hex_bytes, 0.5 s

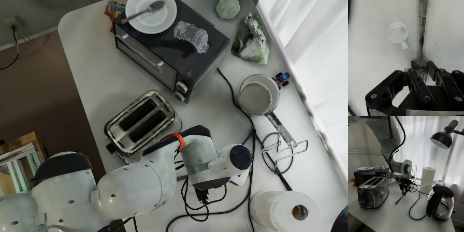R 113 1237 73, -19 98 -5, -28 -1 96, 26. Camera 1256, 0 98 22, 100 0 0

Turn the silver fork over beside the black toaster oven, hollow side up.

8DE8083297E87F188DFFB
